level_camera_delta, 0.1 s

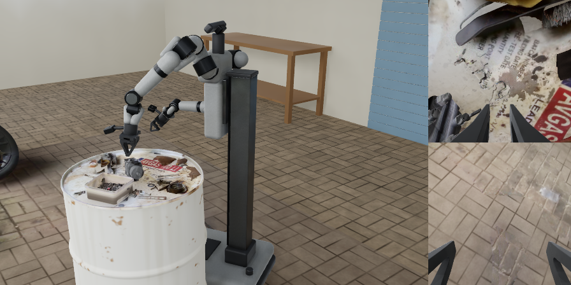R -364 881 2705, -59 68 44, 40 -24 89, 89. L -362 710 1813, -14 99 -1, 11 3 99, 18. Base. Camera 794, 0 34 94, 100 0 0

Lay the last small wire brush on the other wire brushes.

R500500500500500500499 L477502492501510499501 B500500500
